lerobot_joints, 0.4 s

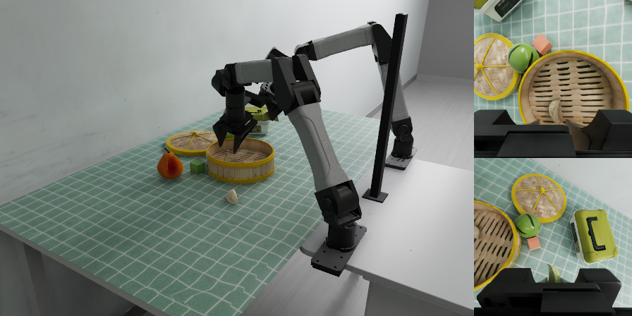R joints 27 108 91 -41 15 -2, 415 -143 119, 57 1 -82, 35 -91 23, 23. L joints -25 127 115 -61 11 66, 444 105 83, 17 -30 -94, -98 2 -19, 52. Camera -237 1135 594, 49 -77 -41, -85 -53 0
{"right_j1.pos": 27.0, "right_j2.pos": 108.4, "right_j3.pos": 91.1, "right_j4.pos": -40.9, "right_j5.pos": 14.5, "right_j6.pos": -2.4, "right_grip.pos": 30, "left_j1.pos": -25.0, "left_j2.pos": 127.3, "left_j3.pos": 114.8, "left_j4.pos": -60.8, "left_j5.pos": 11.3, "left_j6.pos": 66.3, "left_grip.pos": 70}

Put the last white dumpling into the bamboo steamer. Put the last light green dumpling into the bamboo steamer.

{"right_j1.pos": 27.0, "right_j2.pos": 108.4, "right_j3.pos": 91.1, "right_j4.pos": -40.9, "right_j5.pos": 14.5, "right_j6.pos": -2.4, "right_grip.pos": 0, "left_j1.pos": -21.6, "left_j2.pos": 112.0, "left_j3.pos": 99.1, "left_j4.pos": -58.4, "left_j5.pos": 10.2, "left_j6.pos": 61.1, "left_grip.pos": 83}
